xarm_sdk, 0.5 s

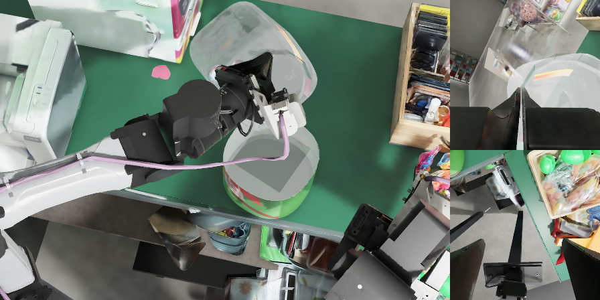R 273 -275 329, 51 -1 -86, -2 -100 1, 87. L 462 22 368, 97 -25 -7, -20 -56 -80, 1. Camera -52 -225 1336, 34 21 -92, 53 -85 0
right.set_servo_cartesian([273.4, -275.0, 329.2, 179.5, -31.0, -0.6])
right.set_gripper_position(850)
left.set_servo_cartesian([462.1, 22.2, 367.9, -94.8, -36.6, -101.8])
left.set_gripper_position(13)

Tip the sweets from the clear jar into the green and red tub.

right.set_servo_cartesian([273.5, -275.0, 329.3, 179.5, -31.0, -0.6])
left.set_servo_cartesian([454.7, 15.0, 325.2, -94.4, -15.0, -98.5])
left.set_gripper_position(0)
